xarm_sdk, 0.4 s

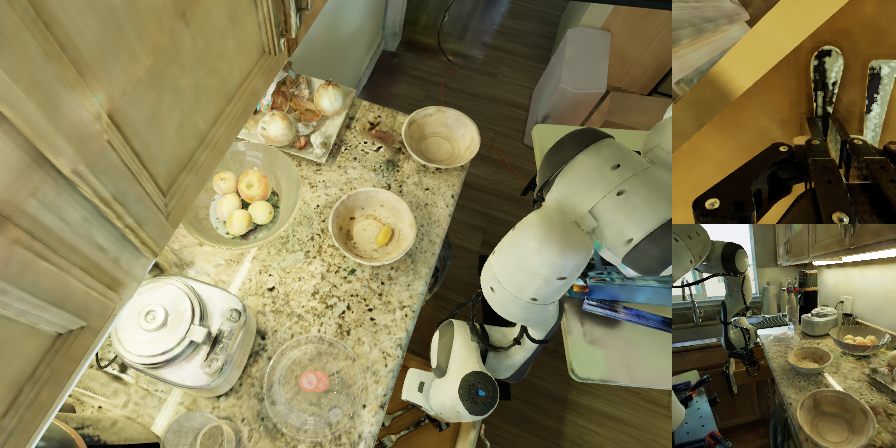R 426 367 -146, 10 -4 -99, -50 86 -8, 12. Camera 622 471 961, 3 -45 -89, -100 -8 0
arm.set_servo_cartesian([425.6, 367.0, -145.9, -175.2, 4.1, -149.6])
arm.set_gripper_position(117)

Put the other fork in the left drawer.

arm.set_servo_cartesian([424.8, 365.5, -143.9, -175.2, 4.0, -149.8])
arm.set_gripper_position(0)
